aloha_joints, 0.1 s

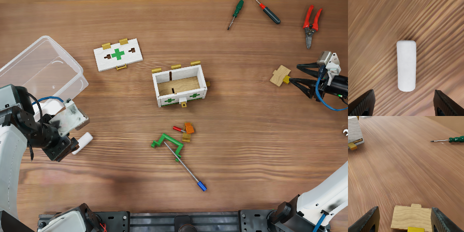R joints -34 127 82 -45 -67 -91, 414 -346 82, 53 76 -38, 83 -56 2, 48. L joints 22 80 49 -56 10 70, 224 311 87, 14 -14 -98, -73 -68 -1, 54. Camera 62 27 786, 31 0 -95, -2 -100 0
[0.379, 1.390, 0.856, -0.971, 0.177, 1.221, 0.58, -0.586, 2.213, 1.431, -0.780, -1.173, -1.585, 0.51]

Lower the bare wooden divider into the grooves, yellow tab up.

[0.384, 1.396, 0.858, -0.970, 0.172, 1.221, 0.59, -0.653, 2.253, 1.441, -0.765, -1.097, -1.565, 0.51]
